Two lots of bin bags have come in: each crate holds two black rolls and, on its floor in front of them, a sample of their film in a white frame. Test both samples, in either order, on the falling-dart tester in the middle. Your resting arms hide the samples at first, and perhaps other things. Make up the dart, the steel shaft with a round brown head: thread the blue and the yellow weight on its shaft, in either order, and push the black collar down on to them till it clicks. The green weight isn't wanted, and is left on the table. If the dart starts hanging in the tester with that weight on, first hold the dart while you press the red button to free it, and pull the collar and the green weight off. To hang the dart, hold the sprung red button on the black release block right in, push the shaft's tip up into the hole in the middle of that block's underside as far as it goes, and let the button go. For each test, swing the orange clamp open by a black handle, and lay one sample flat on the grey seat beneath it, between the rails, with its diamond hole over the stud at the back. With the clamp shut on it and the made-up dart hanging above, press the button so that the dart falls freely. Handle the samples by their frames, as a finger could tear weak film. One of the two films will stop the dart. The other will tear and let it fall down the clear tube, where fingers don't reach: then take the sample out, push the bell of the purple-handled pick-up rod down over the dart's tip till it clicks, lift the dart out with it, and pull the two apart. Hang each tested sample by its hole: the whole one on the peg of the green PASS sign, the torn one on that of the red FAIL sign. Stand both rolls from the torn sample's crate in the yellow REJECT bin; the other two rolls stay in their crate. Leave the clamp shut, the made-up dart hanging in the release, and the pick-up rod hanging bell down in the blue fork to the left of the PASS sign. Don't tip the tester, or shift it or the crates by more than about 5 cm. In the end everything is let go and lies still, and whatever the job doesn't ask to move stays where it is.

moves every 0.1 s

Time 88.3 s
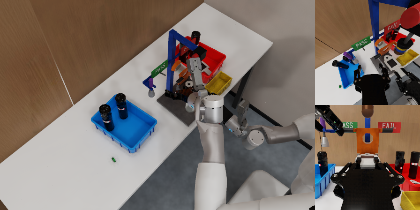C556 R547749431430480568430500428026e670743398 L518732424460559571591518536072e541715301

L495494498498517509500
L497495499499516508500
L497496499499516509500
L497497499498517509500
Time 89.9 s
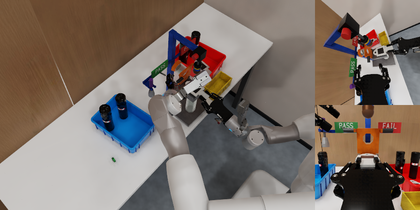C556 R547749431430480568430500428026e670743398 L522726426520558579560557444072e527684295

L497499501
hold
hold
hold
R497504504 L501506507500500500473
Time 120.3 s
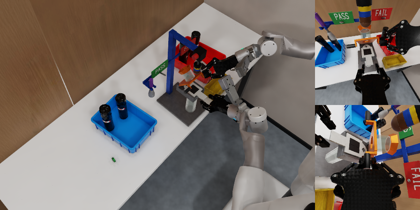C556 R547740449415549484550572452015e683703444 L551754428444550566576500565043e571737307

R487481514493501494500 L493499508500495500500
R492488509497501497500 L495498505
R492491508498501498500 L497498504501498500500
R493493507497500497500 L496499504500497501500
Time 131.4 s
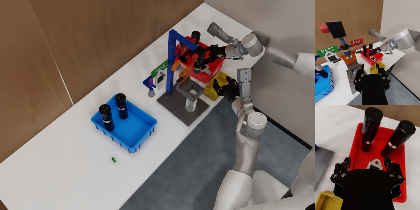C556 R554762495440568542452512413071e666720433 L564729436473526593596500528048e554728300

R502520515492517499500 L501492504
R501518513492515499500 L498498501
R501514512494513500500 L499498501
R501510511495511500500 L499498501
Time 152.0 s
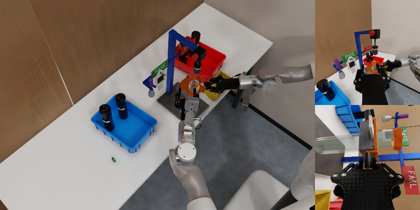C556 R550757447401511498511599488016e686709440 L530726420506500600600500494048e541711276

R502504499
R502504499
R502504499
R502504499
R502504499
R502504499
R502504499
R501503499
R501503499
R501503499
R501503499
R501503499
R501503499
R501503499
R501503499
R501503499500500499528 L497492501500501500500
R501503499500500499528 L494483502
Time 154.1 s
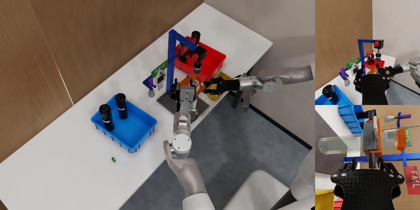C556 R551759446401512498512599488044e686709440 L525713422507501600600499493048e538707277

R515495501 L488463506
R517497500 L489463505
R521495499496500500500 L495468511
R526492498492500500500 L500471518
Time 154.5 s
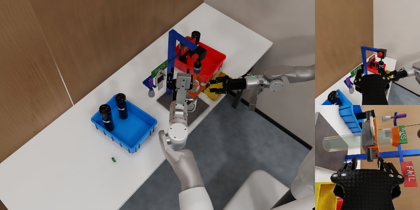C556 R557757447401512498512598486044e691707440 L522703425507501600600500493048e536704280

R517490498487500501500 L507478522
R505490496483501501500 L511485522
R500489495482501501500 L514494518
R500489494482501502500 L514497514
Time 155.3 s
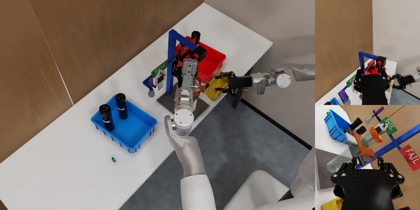C556 R561749444400508496508577436044e697704440 L526697433507500600600500493048e535706288

R499489495483501501500 L489511482
R500488495482501502500 L495522483
R500490495484500502500 L503533485
R500492497487501501500 L508536487
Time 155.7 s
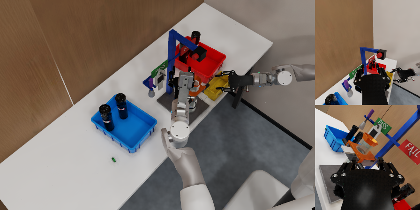C556 R561745443400505496506559419044e698704440 L524705427507499600600501493048e537707282

R500493497488501500500 L510536489
R500493496488500500500 L510535489
R500493497489501501500 L509534490
R500493497490501501500 L508531491
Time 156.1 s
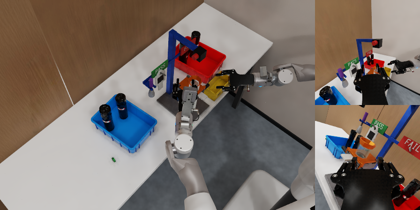C556 R561742442400504497505546411044e698704440 L527716423507499600600501493048e539710278

R500495497493500501500 L505522493
R500494498491500501500 L504518494
R500493498488501501500 L503516495
R500493497490501501500 L503516495
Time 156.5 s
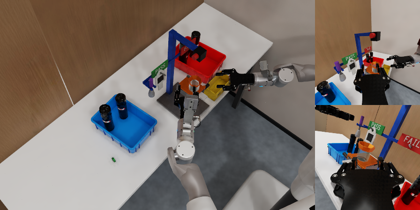C556 R561740441400502497503530405044e699704439 L529724421507500600600500493048e541712277

R500496497494500500500 L502510497
R500495497492500500500 L501505499
R500493498488501501500e504504496
R500493497489501501500e504504496
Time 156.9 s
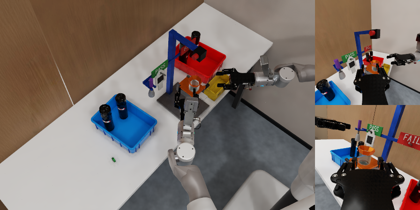C556 R561737440400501498502517401044e700704439 L530726420507500600600500493048e541712276

R500495497489501501500
R500493496488500501500
R500493496488500501500
R500496498493500500500
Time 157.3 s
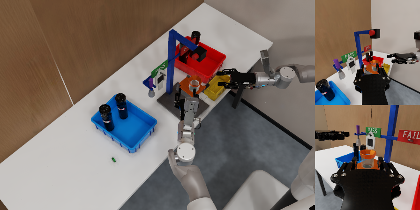C556 R560735439400500498502501400044e701704438 L530726420507500600600500493048e541712276

hold
hold
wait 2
R498505496498505494500 L500505499500500508500
R495511493497510489500 L501510498500500516500
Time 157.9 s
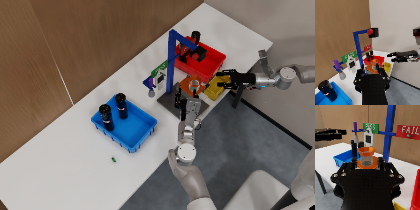C556 R560737439400507504496498400044e701704438 L530728420507501600599509493048e541712276

R494511487496510488500 L501513498499500518500
R494511487496510488500 L500513498499500519500
R494509487496510488500 L500512497499501519500
R493509487496510488500 L500512497499501518500
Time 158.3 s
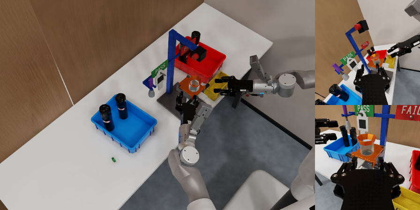C556 R558743436406527520478495402044e698706438 L531733419507504600593536492048e541711276

R493509487496510489500 L500512498499500519500
R493509487496510489500 L501512498499500519500
R492509487496509488500 L501512497500500518500
R491508488496510488500 L500512497500500518500
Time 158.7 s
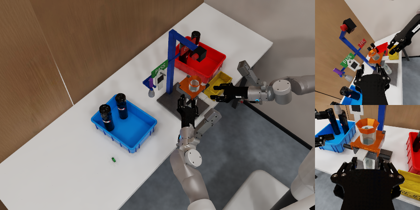C556 R557749432417546532462496408044e688713437 L532739418506507600579561492048e541711276

R491507489497510489500 L500514498499500519500
R491508488496510489500 L500513498499500519500
R492510490496511488500 L500512498499500518500
R491509490496510488500 L500512498499500518500
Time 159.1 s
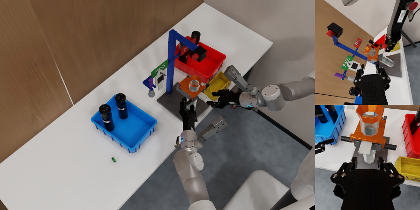C556 R555754427433562541447499415044e674721433 L533744417504509600558581490048e541711276

R493504494498506494500e477515485 L500513498499500519500
R495499499e494509491 L500513498499500519500
R501503500 L501512498499500518500
R501502501 L501512498499500518500
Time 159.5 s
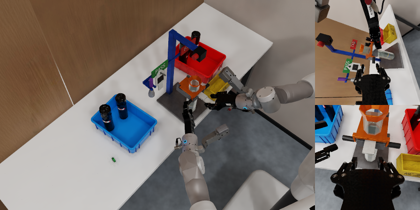C556 R553754426436564542445500417044e669724430 L533750416501512599533594489048e541711277

L501512501499500517500
L501511503500500516500
L500507511500500511500
L500506515500500505500
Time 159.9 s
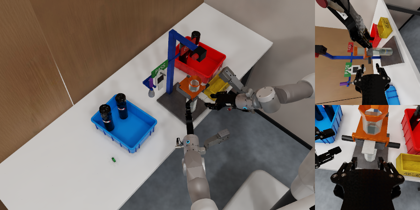C556 R553754426436564543445500417044e669724430 L534755419499512599515598488048e541713279

Re502505495 L500501514500500503500
Re502506494 L499501511
L498499510
L499500509
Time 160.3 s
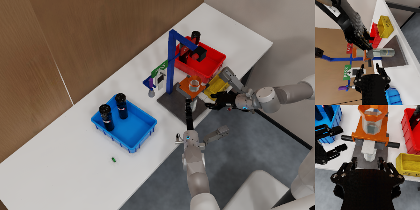C556 R554754426436564543444500417044e669725429 L534755423499513599513598488048e541714283

L499500509
L499500508
L499499508
L500500508
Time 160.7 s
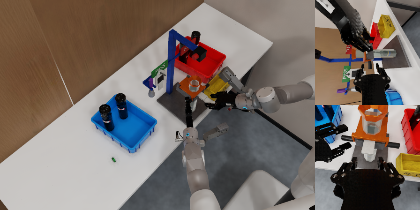C556 R553754426436564543444500417044e669726428 L533756426498513599513598488048e541715286

Re502506494 L500499505
Re502505494 L499499502
hold
hold
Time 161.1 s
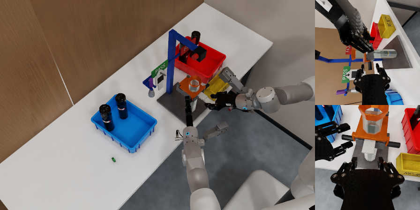C556 R553755426436564542444500417044e669727427 L533756427498513599513598488048e541715287

hold
hold
hold
hold
hold
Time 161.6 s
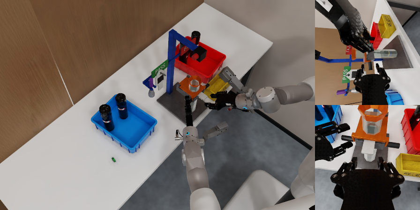C556 R553754426436564543444500417044e669727427 L533756427499512599513598488048e541715287

L500500501500500500468
L500500501500500500468
L500500501500500500479
L500500500500500500495
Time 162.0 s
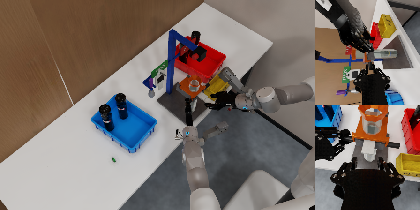C556 R553754426436564543444500417044e669727427 L533756427498512599513598488017e541715287

hold
hold
L501493499496500496500
L502485498492500492500
Re502506494 L499474500491500490500
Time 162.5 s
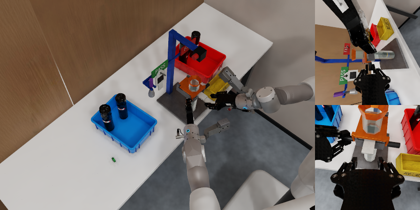C556 R553754426436564543444500417044e669727427 L534755426500520598519596480017e540713286

Re502506493 L496469502491500488500
L493465506491500488500
L490464509490499489500
R495499505500503500500 L486464512490499489500
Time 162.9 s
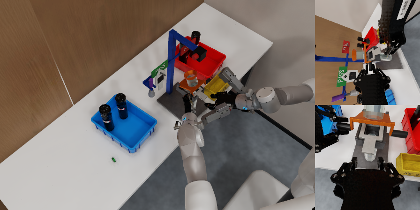C556 R553755426436564542444500417044e670728426 L534747427506538592537585463017e536707286

R490499509500507500500 L484465514490499489500
R489499509500508500500e483511483 L482470515491499489500
R490499507500506500500e486512482 L483475515493499491500
R493502504499505500500 L484482513494498493500
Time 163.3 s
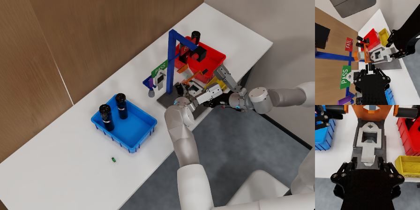C556 R549754429440564548437500422044e664731421 L530738431514550585550571450017e533702295

R497501503500503500500 L490488508497498497500
R498500503500503500500 L491491507498499498500
R498500504500503500500e495508487 L492494507497500496500
R496499504500503500500e494509484 L491492508497499496500
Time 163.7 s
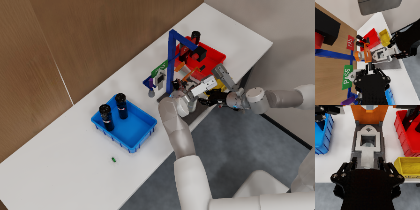C556 R548754431442564551434500425044e661733417 L527735434517555582555563446017e532699301

R498503501 L492492507498499497500
R498502503500503500500 L493493506498499497500
R498501504500503500500 L493493506497499496500
R498501503500502499500e495508484 L493493506498499497500
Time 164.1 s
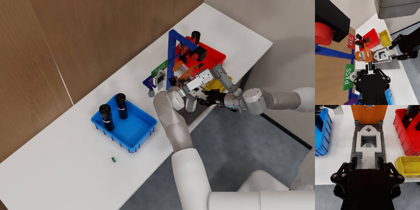C556 R546754432444564553431500427044e659734415 L525734436520558579558558443017e532698305

R499500503e497507485 L494494505
R501503498 L497496502
R501502500 L498497501
L499497501
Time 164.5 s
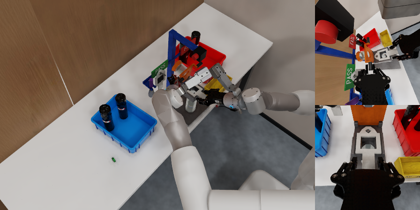C556 R546754432445564553431500428044e658735412 L524734436520558579559557443017e532697307

L499497501
L498497501
L499497501
L499498501
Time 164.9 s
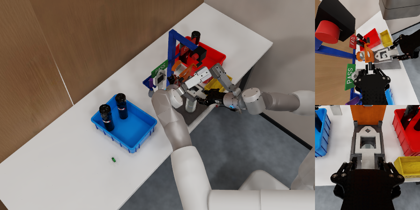C556 R546754432445564553431500428044e658736411 L524733437519558579559558443017e532697307

hold
hold
R500500500500500500460 L500499500500500500529
R500500500500500501460 L500499500500500500529
R500500500500500501469 L501501500499500500519
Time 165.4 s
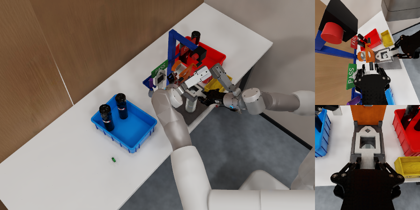C556 R546754432445564553431500428026e658736411 L523732437519557580559558444043e532697307

R501500500500501500475 L501502499
R501500500500500500475 L501502499
R500500499500500500475 L501502499
L501502499
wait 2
L499498495
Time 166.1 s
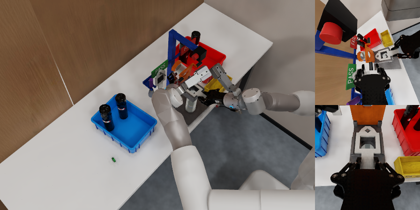C556 R546754432445564553431500428026e658736411 L523733437519558579559558444045e532697307

L498494491
R500490500 L494487483
R500481500e494505486 L492481476
R504478506502499503490e504507487 L492484480
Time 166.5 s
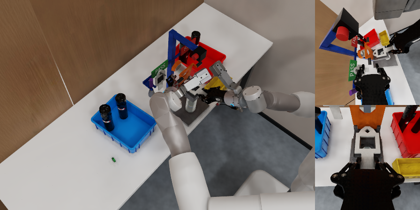C556 R547750432445563554431501428026e659737409 L522728429519558579559557443045e530695300

R510484509503499505490 L495489487
R519495519507500508490 L498494494
R523500525510500511490e548502508 L498497498
R522506521509500507490e542502502
